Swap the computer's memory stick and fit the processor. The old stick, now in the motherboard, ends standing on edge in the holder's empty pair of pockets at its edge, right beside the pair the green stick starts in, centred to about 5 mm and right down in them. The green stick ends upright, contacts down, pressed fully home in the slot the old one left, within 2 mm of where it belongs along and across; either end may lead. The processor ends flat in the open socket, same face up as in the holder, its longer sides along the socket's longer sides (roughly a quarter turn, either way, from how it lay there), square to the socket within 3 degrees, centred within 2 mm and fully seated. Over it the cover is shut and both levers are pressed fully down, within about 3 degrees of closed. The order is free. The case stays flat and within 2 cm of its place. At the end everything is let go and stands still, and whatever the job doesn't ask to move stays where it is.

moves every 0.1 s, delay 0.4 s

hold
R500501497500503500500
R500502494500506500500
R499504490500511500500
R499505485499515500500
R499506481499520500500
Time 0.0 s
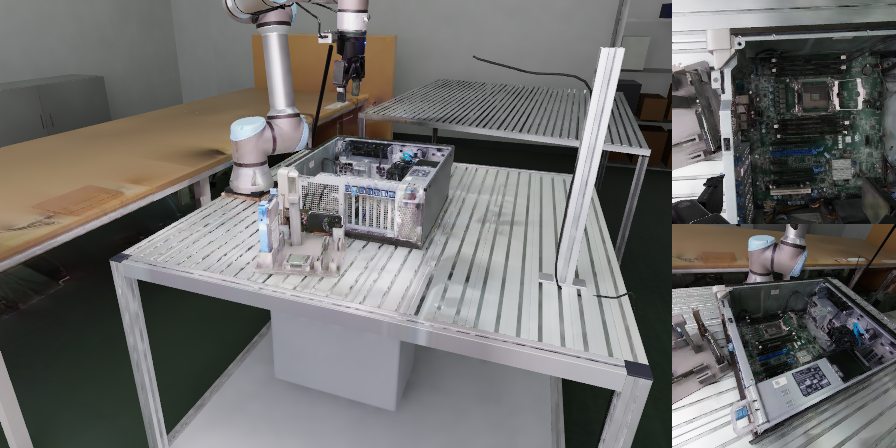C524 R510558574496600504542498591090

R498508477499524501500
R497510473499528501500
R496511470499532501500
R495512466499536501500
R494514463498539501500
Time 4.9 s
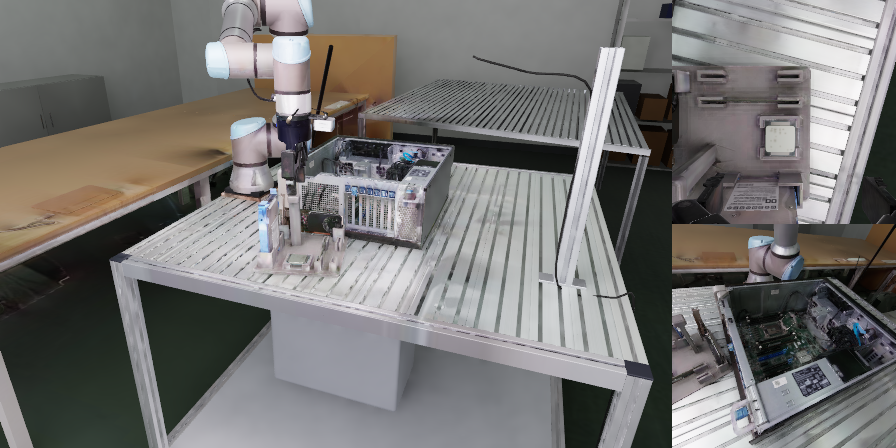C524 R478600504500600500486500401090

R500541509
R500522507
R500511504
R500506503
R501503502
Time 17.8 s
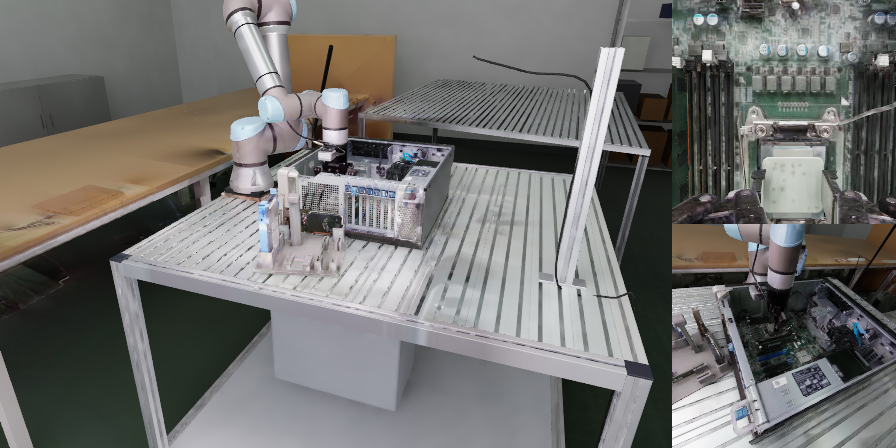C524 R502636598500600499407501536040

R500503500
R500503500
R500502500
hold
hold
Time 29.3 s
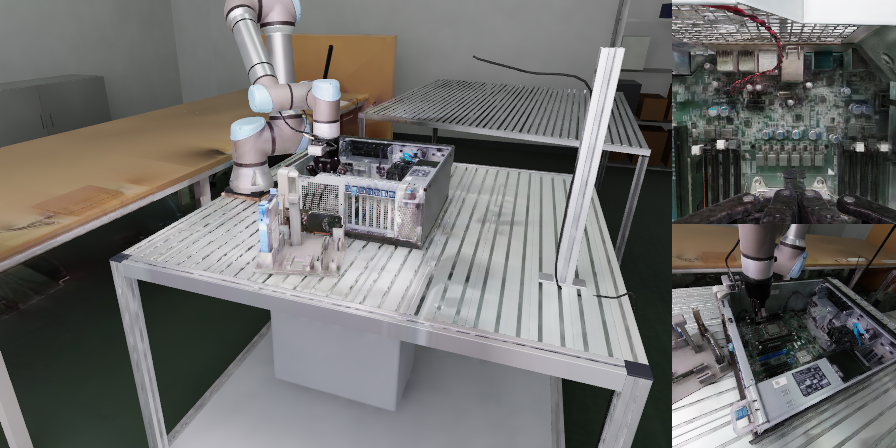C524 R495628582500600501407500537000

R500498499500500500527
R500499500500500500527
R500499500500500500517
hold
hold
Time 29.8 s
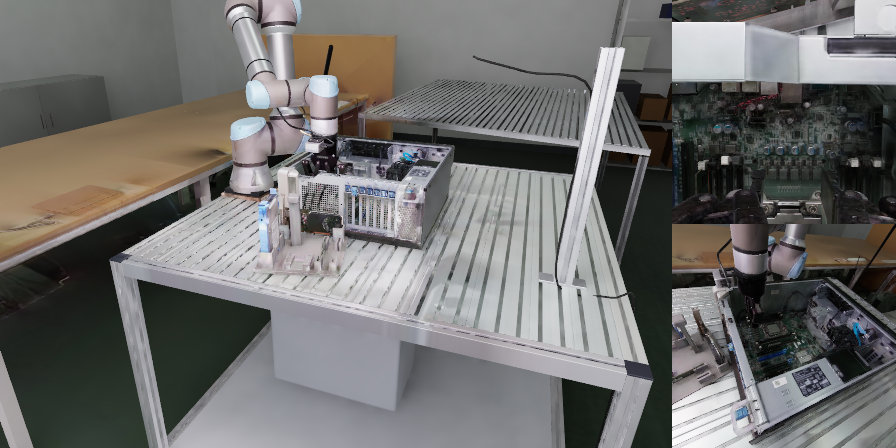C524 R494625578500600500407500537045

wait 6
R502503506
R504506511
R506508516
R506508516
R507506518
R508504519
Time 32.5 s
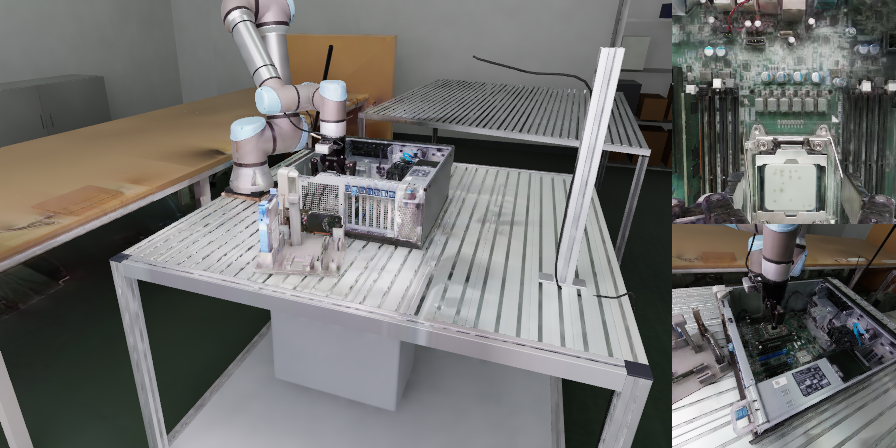C524 R500630594500600500407500537067

R501510505
R501509504
R501509504
R501508503
R500507503
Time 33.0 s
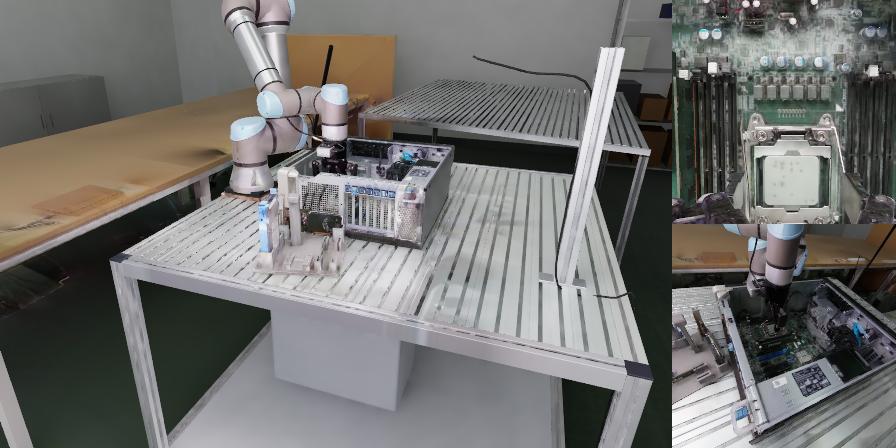C524 R501633596500600500407500537067

R500506503
R500506503
R500505502
R500504502
R500504501
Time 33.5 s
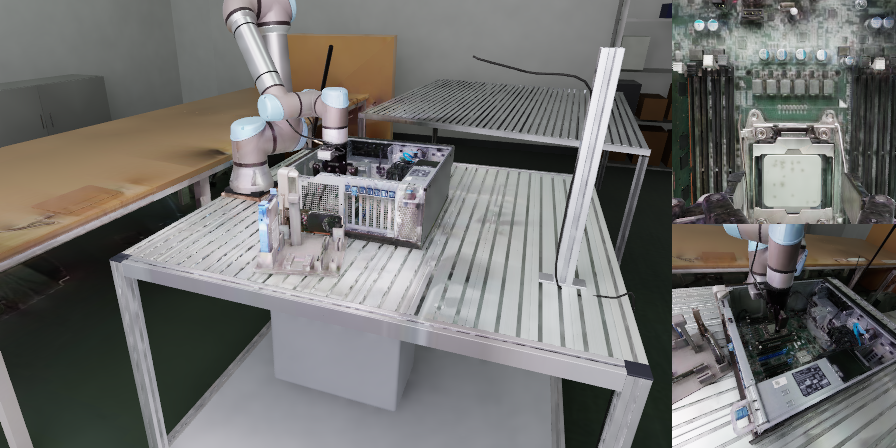C524 R501636597500600500407500537067

R500504501
R500505501
R500505501
R500505501
R500505501
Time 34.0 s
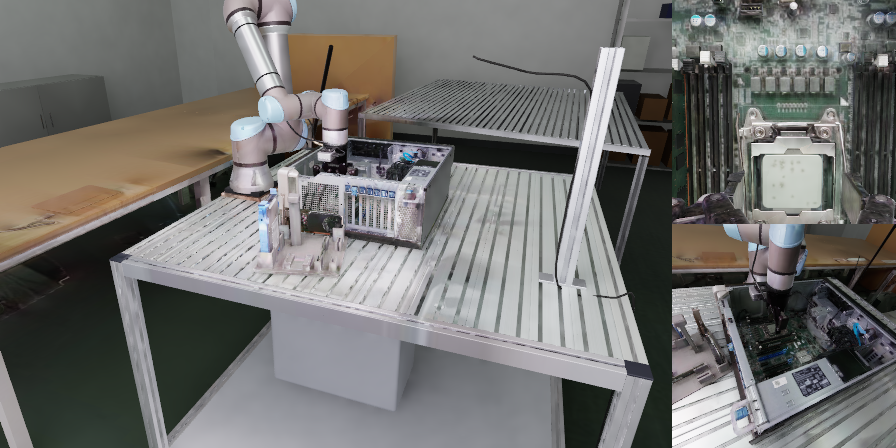C524 R502637598500600500407500537067

R500504501
R500504501
R499504501
R499504501
R499503501
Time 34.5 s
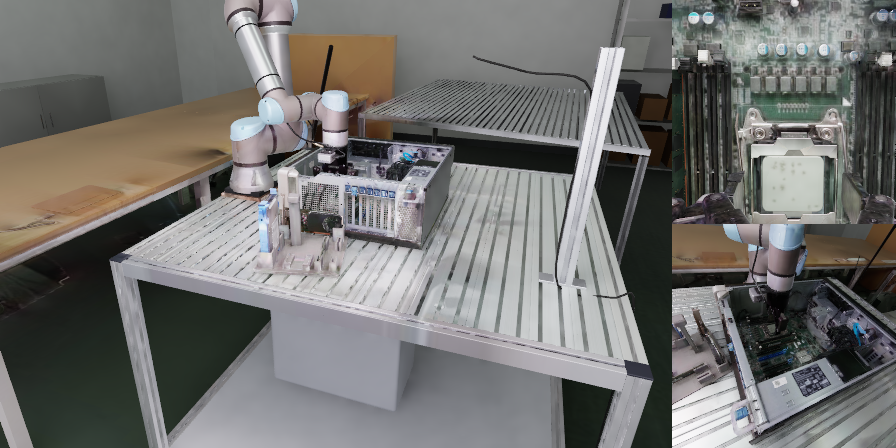C524 R502638598500600500407500537067

R500502501
hold
hold
hold
hold
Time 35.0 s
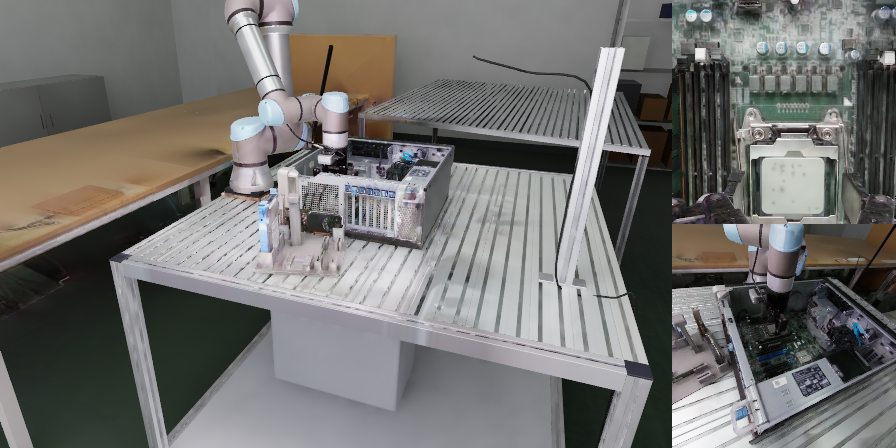C524 R502639598500600500407500537067

hold
R500489500
R501477500
R508469495500500500460
R516464490500500500460
R524465486500500500460
R529467483
R533469480500500500469
R535471479500500500484
R536471479
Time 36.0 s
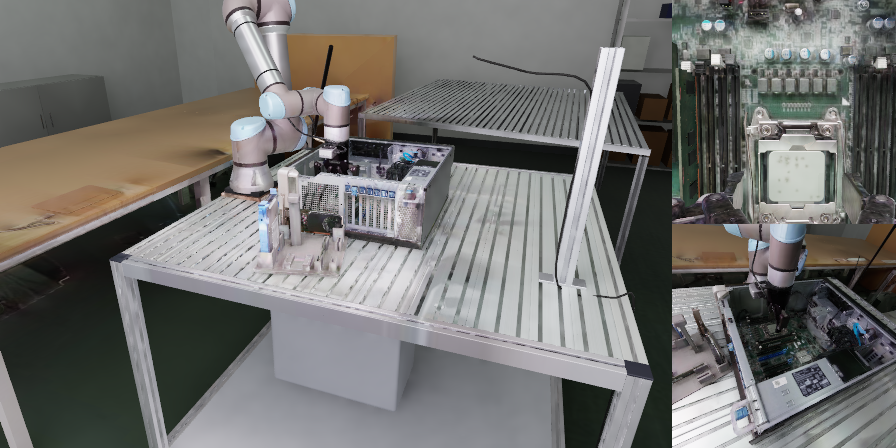C524 R503633597500600500407500537061

R536472479
R527478484
R519485489
R511491494
R506496497
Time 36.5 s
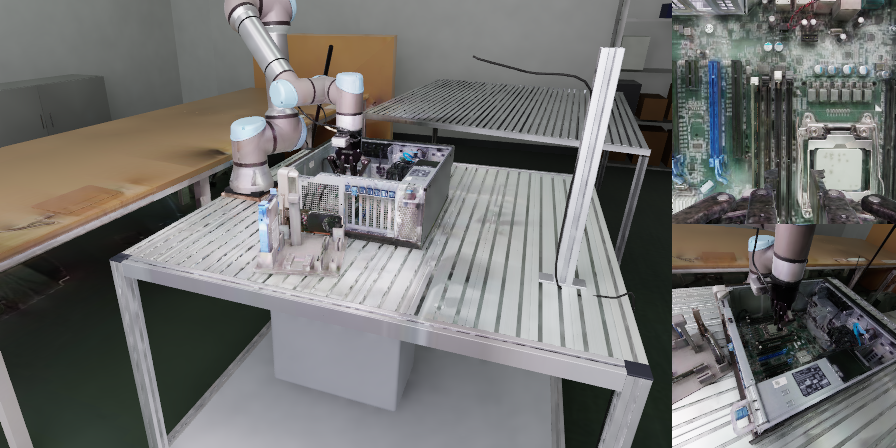C524 R513624591500600500407500537024

R503498499
R502499500
hold
hold
hold
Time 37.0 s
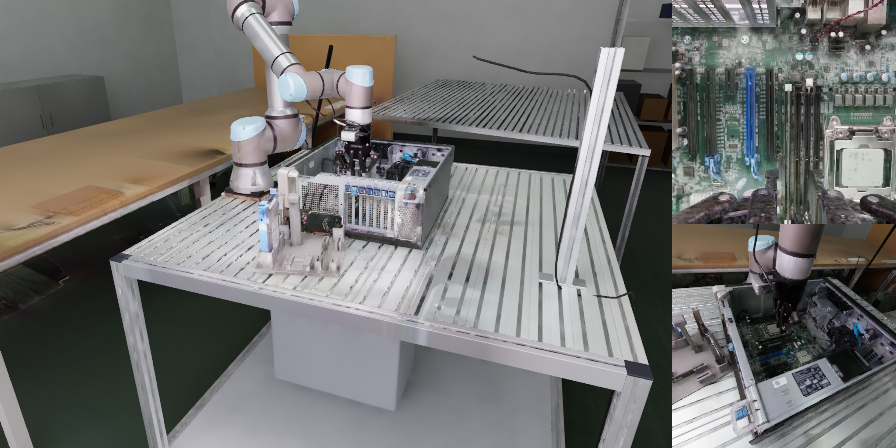C524 R518619587500600500407500537023

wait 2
R500511499
R501533498
R500554499
R499560500
R498548501
R498532502
R498518502
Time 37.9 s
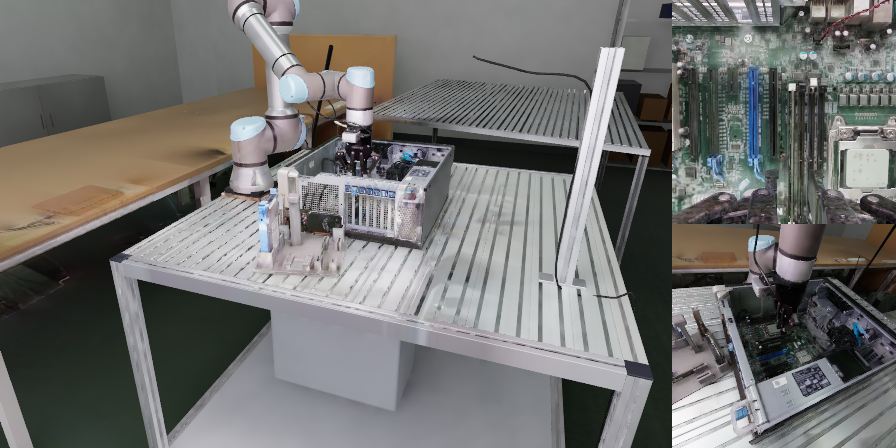C524 R519622587500600500407500537023

R499509501
R499504501
R499502501
hold
hold
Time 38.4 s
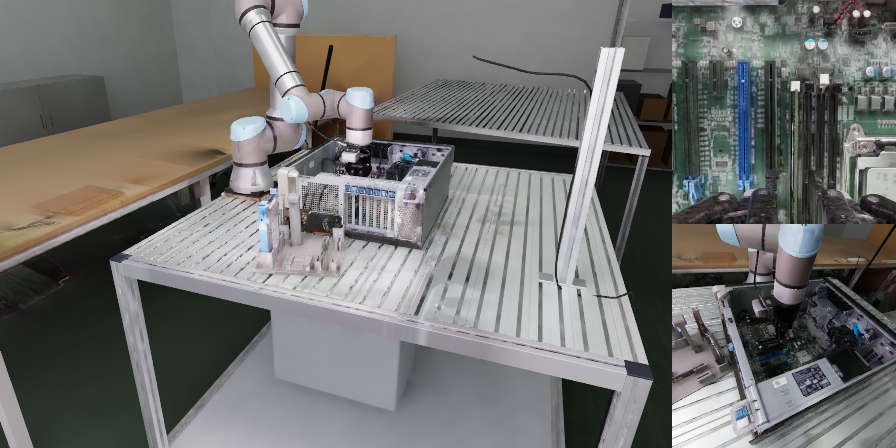C524 R519634587500600500407500537023

hold
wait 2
R500500499500500500477
R500500499500500500477
R500500499500500500477
R500500499
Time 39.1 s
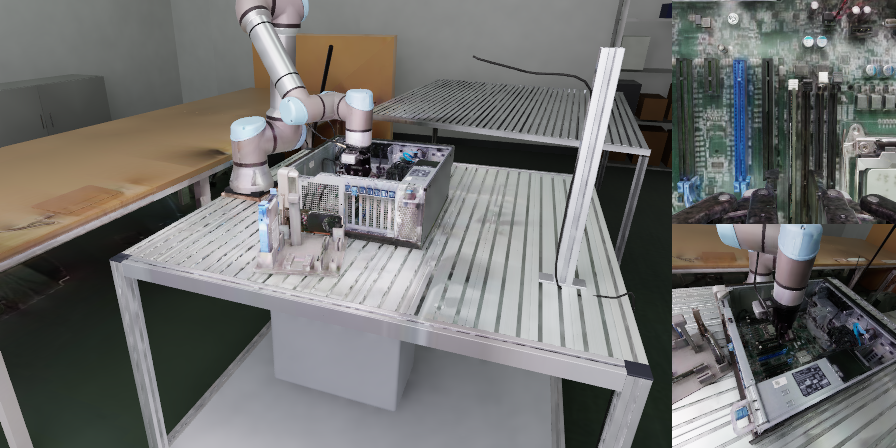C524 R518635587500600500407500537023

R500500500500500500490
hold
hold
R500500500
hold
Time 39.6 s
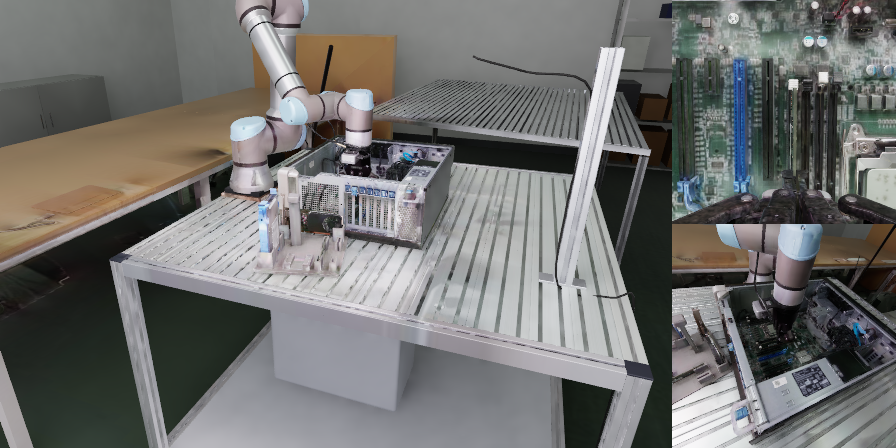C524 R518635587500600500407500537002

hold
R500500500
R500500500
R500500500
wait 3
R500498500
R500497500
R500494500
R500492500
R500489500
R500486500
R501478499
R501471499
R501455499
R501441500
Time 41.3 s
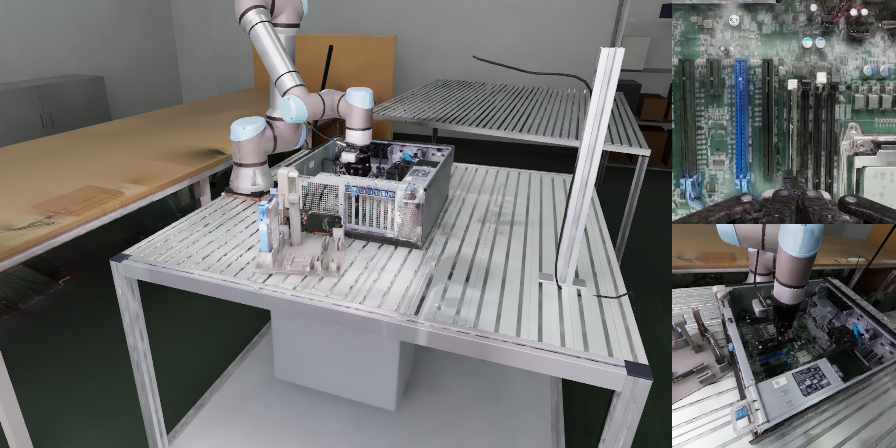C524 R518634588500600500407500537002

R500429499
R499422498
R497420490500498499499
R495420482500496499499
R493427469500494499499
